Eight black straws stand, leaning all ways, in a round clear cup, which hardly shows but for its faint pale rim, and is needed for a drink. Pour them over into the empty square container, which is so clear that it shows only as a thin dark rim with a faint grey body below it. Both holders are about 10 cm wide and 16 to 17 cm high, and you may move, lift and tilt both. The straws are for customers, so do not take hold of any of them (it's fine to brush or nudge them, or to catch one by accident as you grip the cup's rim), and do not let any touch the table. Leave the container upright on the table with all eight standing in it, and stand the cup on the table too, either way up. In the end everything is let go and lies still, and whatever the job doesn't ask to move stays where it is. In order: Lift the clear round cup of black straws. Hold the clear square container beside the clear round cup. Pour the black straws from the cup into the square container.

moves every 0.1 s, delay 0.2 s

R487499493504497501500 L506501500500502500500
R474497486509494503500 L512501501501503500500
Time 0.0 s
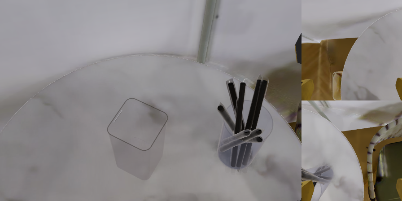C557 R587655378493590543600504509095 L411651354494587550599498516095

R475496486509494503500 L510501500
R472489484512495504494 L513500499501503500493
R468489486513495505494 L514499499502503499493
R461494483513493505500 L517500499502504499500
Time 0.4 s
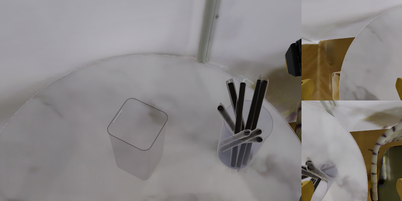C557 R580655374489587549599504516092 L414652354496587550599497512092

R461493482514494506495 L519501499502504499494
R464491483515495506495 L519500499502504499494
R464490485516496506500 L519500500502504499500
R475491492512499505500 L513500500502503500500
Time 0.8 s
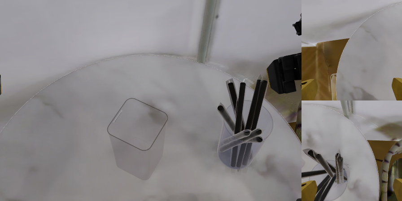C557 R567655367479581555596506528086 L419652354499586551600497507084

R476492493512501505494 L514500500502503500494
R474492492513501506494 L515501500502503500494
R466494487514498506500 L519500500502504499500
R477491492513501506500 L514500499
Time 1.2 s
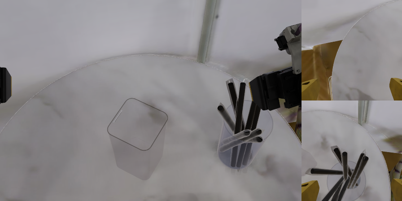C557 R556654361471574561593505538081 L425653354503586551600496501079

R479490495513504507493 L514499500502502500491
R476491494514504508493 L516500500502503500491
R468494488515500508500 L520501500502505500495
R477492494512502508500 L515500500502503499500
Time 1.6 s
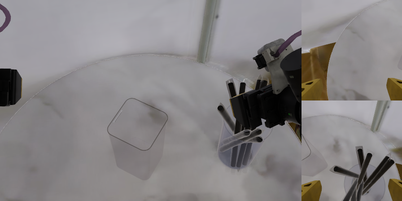C557 R544654353462565566588503547073 L431653355507585552600495495069

R478493496513504508490 L517500500502503499489
R475494495513504509490 L520500501502504499489
R466500488514500509494 L526502500502506499494
R475498493511502508500 L519501500502504500500
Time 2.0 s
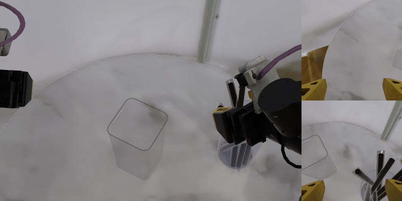C557 R536654349456557569585502553066 L436654355510585552599495490062

R478503496511502509484 L522501501503504500481
R478507496512501510484 L528500502504505499481
R473517491513498509492 L536502502504508499490
R480507495510499509500 L525500502503505499500
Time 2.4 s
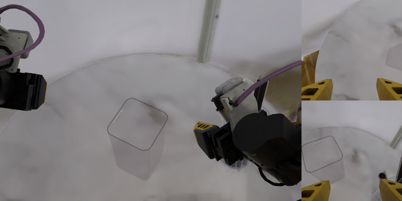C557 R526659344451550572582498557052 L445655355515584552598495481046

R489505501509500510500 L526501503503504499500
R496508507508501509500 L530503505503505499500
R501519507508500507500 L540506505503507499500
R501511506507500506500 L531506505502505499500
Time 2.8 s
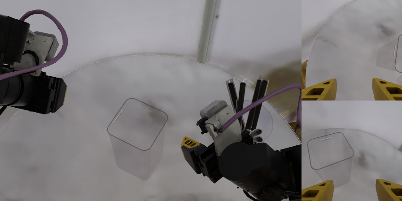C557 R521669342447542574580496560048 L456656355521582553595494470041

R505504510505500507500 L528510507502504499500
R511500515503500507500 L529514507503504499500
R513501515502500505500 L528515507503504500500
R514502513499499501500 L530520507502504499500
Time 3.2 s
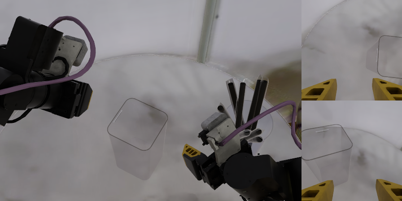C557 R523676344446537575580495560048 L467659355527581551592494462041

R512501512497497498500 L525520508503503499500
R510502509496497498500 L518516507503501499500
R510505506495496495500 L515515507503501499500
R508505503494496494500 L513512508503501499500
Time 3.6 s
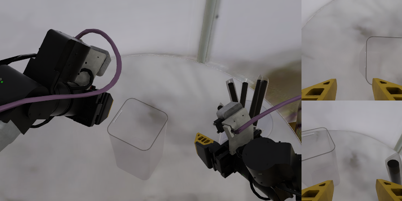C557 R530676350447537577582498557048 L476667355530582549589494456041

R509503504493496494500 L512514506503501499500
R508498504494497496500 L510513505
R505495502495497497500 L508511505
R503495500496496497500 L507508505502500499500
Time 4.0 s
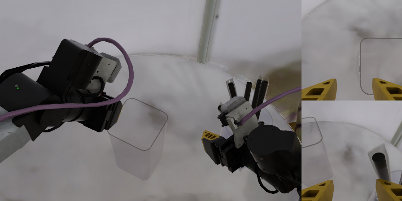C557 R533679352450546573581496558048 L479671356532581550588494454041

R503494501496497498500 L506508505
R504495502496498498500 L505509503
R503495502496498497500 L505510503
R503495502496498497500 L505509503501500500500
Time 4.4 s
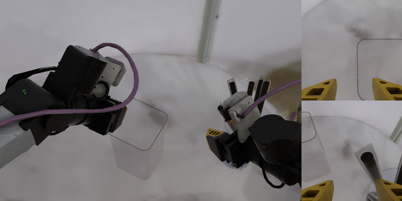C557 R535680353450550571580497559048 L480673356533580551588493453041

R501494501498498498500 L504507503
R500494500 L502504503
R499493499 L502502502
R499492500 L501502502
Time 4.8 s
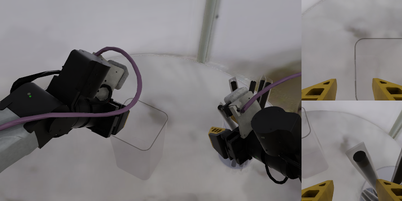C557 R536681354452555568580496560048 L482675356534579551588493452041

R499492500 L500503501
R499491501 L500503501
R499491501 L500503501
R499491501 L500503501
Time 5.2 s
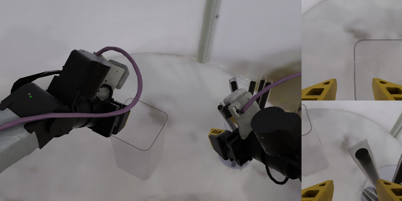C557 R536681354451555568580496560048 L482675357534579551588493452041

R499491501 L500503501
R499491501 L500503501
R499491501 L500503501
R499492501 L500503501
R499494501 L500502501
R500497500
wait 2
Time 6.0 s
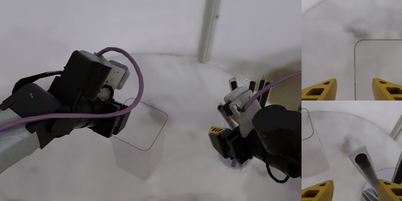C557 R536679354451554568579496561048 L482676357533579551588494453041

hold
R500498500
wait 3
R499503498498500499500 L502505503500501500500
R499508496497500498500 L505511505
R501513494493500495500 L506515507
R504517492489501492500 L506517507
R505520491485501490500 L506514507
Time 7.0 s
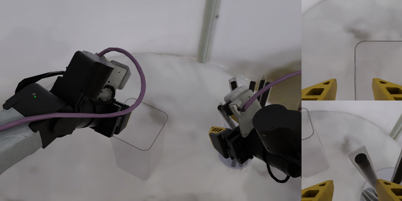C557 R536679354451555568579496561048 L483678358533580551588494453041

R507521490482502488500 L505512507
R506524492482502488500 L505511506
R505525495482502488500 L504511505
R505523498486502491500 L503510504
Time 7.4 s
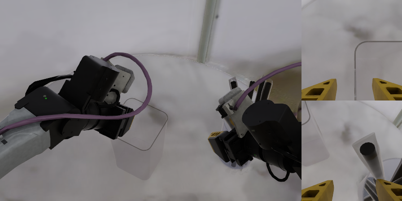C557 R536683352457567560579496561048 L484683359532580550588494453041

R503517500489501493500 L503510503
R503511502494500497486 L502506503501502499486
R503504504497500499486 L501503502501502500486
R503502504499499500480 L501500501500502500478
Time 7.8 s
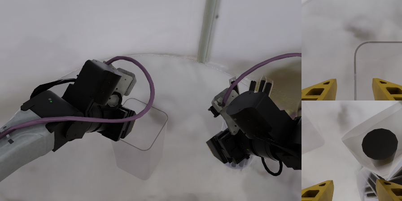C557 R537690353466580550580496560042 L485687360533580551588494453034

R502502504499499500487 L501500500500502500485
R502501503500499500483 L501500500500502500480
R501501502500499500489 L501500500500502500487
R500501501500498500483
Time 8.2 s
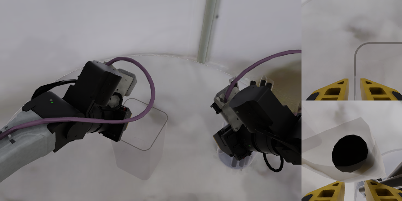C557 R539691354467580549580497560020 L485687361533580551588494453008

R499501501500499500488
R499501500500499500493
R499501500500499500493
R499501500500499500493
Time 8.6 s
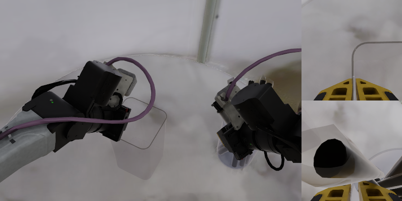C557 R539691355467580549580497560008 L485687361532580551588495453003

hold
hold
R499496500 L501495500
R499490500 L501489500
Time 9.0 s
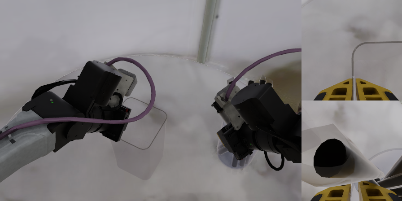C557 R539691355466580549580496560008 L485687361533580551588495452003

R499481500 L501480500
R499473501 L500470500
R500479501 L501471501
R501490500 L501477502502499498498
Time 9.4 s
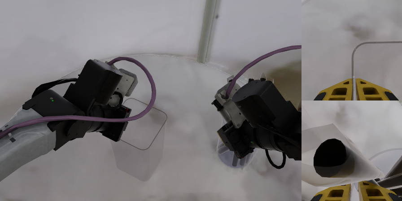C557 R538686354465580549579497561008 L485686360532581549587495451003

R503501499 L500486501
R503503499 L500489501
L501488502502499498498
L501487503503499497498
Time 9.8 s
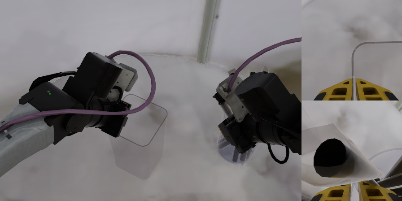C557 R538683354465580549579497561008 L485683360532581549587495451003

L502487504503499497498
L502486504503499497498
L502486504503499497498
L502487504503499497498
L502486504503499497498
L502486504503499497498
L502486504503499497498
L502486504503499497498
L502486504503499497498
L501487504503499498498
L501489503503499498498
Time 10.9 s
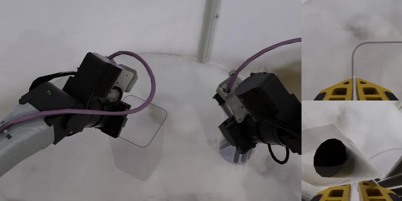C557 R539684354466581548579497561008 L485683360532582548587495451003

L500493502
L499496501
L499496501
L499495501
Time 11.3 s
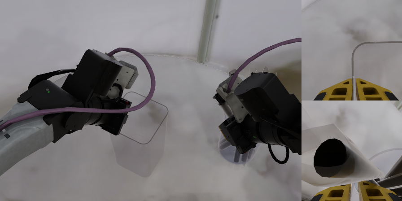C557 R539683354466581549579497561008 L485681360533580549587495451003

L499496501
L499496501
L499496501
L499496501
R498492505500500503493 L500494496500497496498
R496484509500500506493 L501492492498495493498
R494472514500500510493 L503489485495492488498
R490466515500499514493 L505488479493490484498
R487462515499498516493 L507490475491489481498
R485461515499496518493 L509494472490488479498
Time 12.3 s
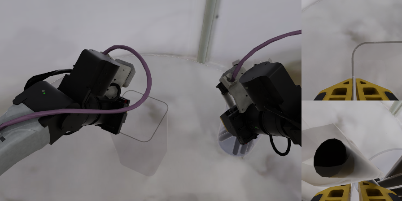C557 R539678358464578551581500558008 L485678359535579550589488456003

R485471509499496514493 L507502477490491484498
R484470507499495515493 L510504478490490484498
R483468507499495517493 L513503480491488481498
R482462508499496521493 L516503477491487478498
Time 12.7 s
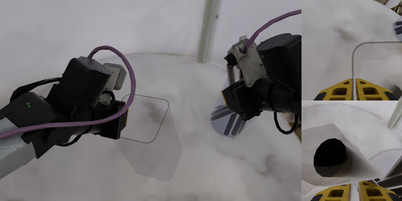C557 R538667364455572553582510556008 L487675352544575549589470466003

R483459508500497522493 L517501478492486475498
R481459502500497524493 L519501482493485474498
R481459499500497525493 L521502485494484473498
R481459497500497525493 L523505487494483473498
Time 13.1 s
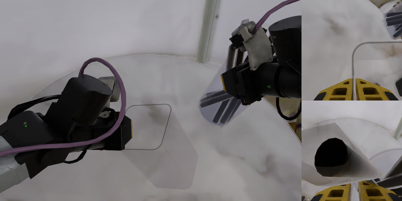C557 R535657368445565553579521557008 L490676345552571549585452479003

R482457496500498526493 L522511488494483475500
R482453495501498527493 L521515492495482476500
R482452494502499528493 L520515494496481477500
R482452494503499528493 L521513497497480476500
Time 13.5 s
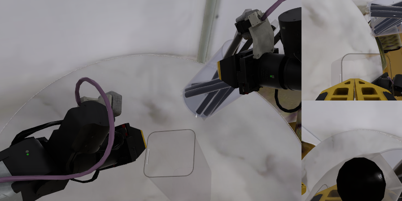C557 R531648368433553552573538556008 L499677338564557551569428493000

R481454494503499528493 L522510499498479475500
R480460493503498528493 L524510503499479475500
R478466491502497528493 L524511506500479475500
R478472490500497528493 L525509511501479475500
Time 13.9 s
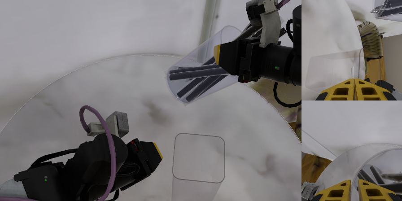C557 R528636368425535556565551556008 L508680334568544559551414504000

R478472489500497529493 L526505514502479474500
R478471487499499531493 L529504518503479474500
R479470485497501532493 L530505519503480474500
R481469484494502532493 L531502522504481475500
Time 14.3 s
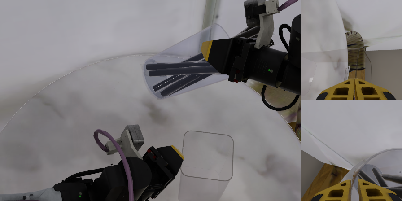C557 R521633366418519554552565555008 L520683336566528570529405510000

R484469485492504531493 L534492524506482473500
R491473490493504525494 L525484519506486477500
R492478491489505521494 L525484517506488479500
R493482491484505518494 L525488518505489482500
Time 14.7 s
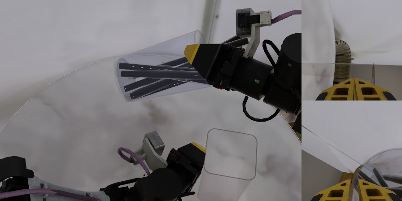C557 R514628360416505554536579549008 L532687343558513580508401510000

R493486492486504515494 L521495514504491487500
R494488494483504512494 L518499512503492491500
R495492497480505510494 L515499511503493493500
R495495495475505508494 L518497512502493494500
